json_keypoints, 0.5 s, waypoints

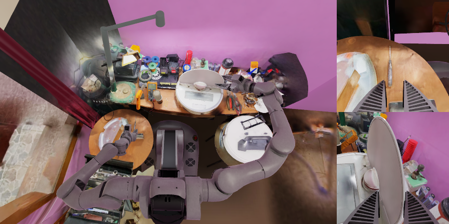R 675 -336 360, 53 60 -60, 84 -49 24, 53. L 390 283 74, 54 -3 -84, -4 -100 0, 36. Camera 41 -7 1407, 36 1 -93, 2 -100 -1
{"right": {"points": [611.4, -407.9, 432.2, 644.4, -318.2, 351.0, 705.2, -354.1, 368.6]}, "left": {"points": [325.5, 286.2, 175.5, 388.6, 255.3, 74.3, 391.1, 310.9, 74.2]}}

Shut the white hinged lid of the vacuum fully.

{"right": {"points": [553.3, -410.0, 428.1, 592.5, -330.5, 341.2, 640.5, -334.1, 382.9]}, "left": {"points": [364.4, 295.4, 137.9, 428.4, 264.9, 37.1, 430.9, 321.2, 37.4]}}
